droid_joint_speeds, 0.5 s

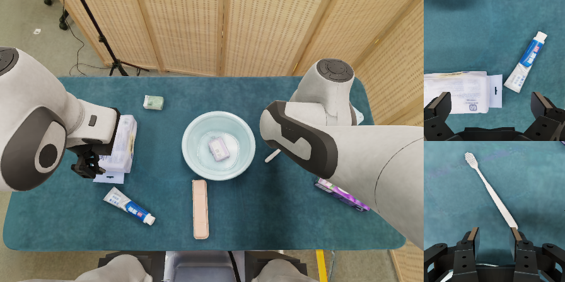R joints -16 -5 15 -146 1 143 36, 452 -262 155, 2 -1 -100, -99 -13 -2, 34. L joints -1 -41 -1 -155 0 113 46, 325 242 297, -1 1 -100, -100 4 1, 85. Camera 151 -29 839, 37 1 -93, 3 -100 0

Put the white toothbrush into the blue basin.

[-0.06, 0.15, -0.06, 0.02, -0.06, 0.13, -0.76, 0.60, 0.00, 0.00, 0.00, 0.00, 0.00, 0.00, 0.00, 0.00]
